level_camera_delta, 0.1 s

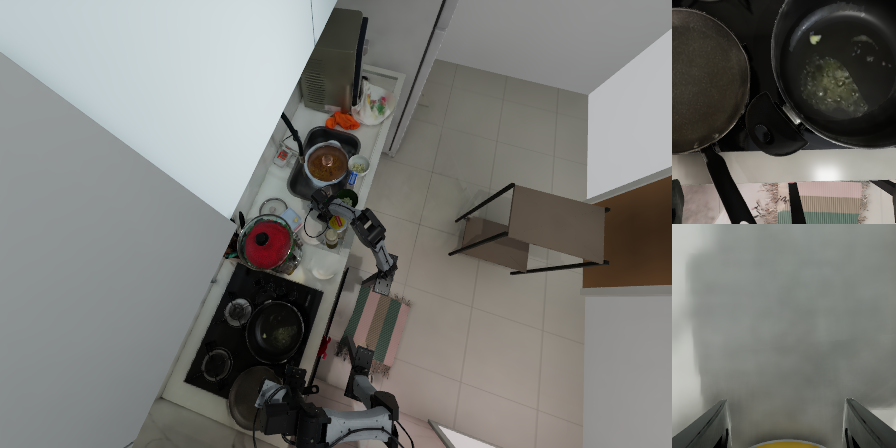R -56 1213 420, -14 99 9, 50 -1 86, 52. L -173 907 -272, -45 88 16, 33 -1 94, 98. Camera 1222, 0 95 30, 100 0 0

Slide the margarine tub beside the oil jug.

R510496493498500497499 L500500500
